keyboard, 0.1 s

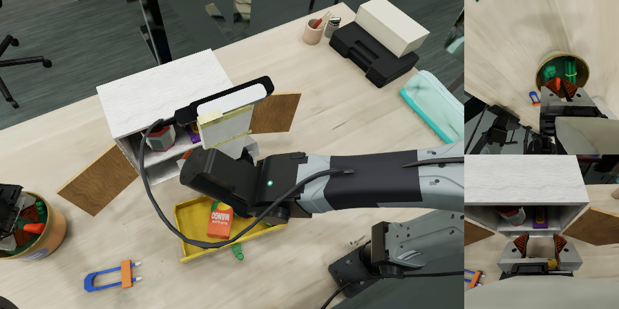R -42 527 285, -34 60 73, 90 0 43, 74. L -404 578 135, 1 100 0, 8 0 100, 19. Camera 659, 0 89 46, 100 0 0

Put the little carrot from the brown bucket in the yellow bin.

L> x7
